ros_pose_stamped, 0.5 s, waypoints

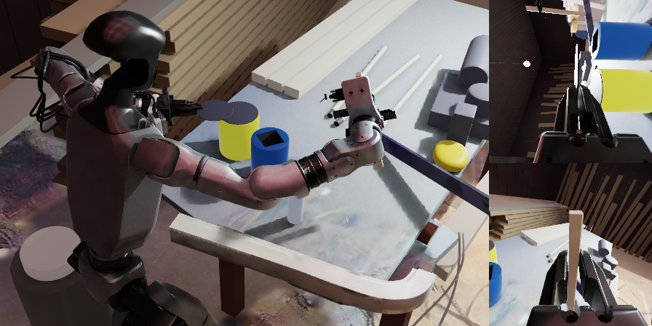R 399 -271 303, 76 65 -2, 62 -72 31, 11. L 244 70 166, 70 -71 -1, -2 -1 -100, 2. Camera -428 -830 957, 51 56 -65, 74 -67 0
right_pose: {position: {x: 0.3994, y: -0.2709, z: 0.3030}, orientation: {x: -0.621, y: -0.349, z: -0.688, w: 0.137}}
right_gripper: {position: 0.0108}
left_pose: {position: {x: 0.2435, y: 0.0702, z: 0.1658}, orientation: {x: -0.275, y: 0.654, z: -0.654, w: 0.262}}
left_gripper: {position: 0.0016}

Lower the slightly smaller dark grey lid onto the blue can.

right_pose: {position: {x: 0.3995, y: -0.2707, z: 0.3030}, orientation: {x: -0.621, y: -0.349, z: -0.688, w: 0.137}}
right_gripper: {position: 0.0000}
left_pose: {position: {x: 0.2959, y: -0.0163, z: 0.1670}, orientation: {x: -0.262, y: 0.658, z: -0.659, w: 0.254}}
left_gripper: {position: 0.0000}
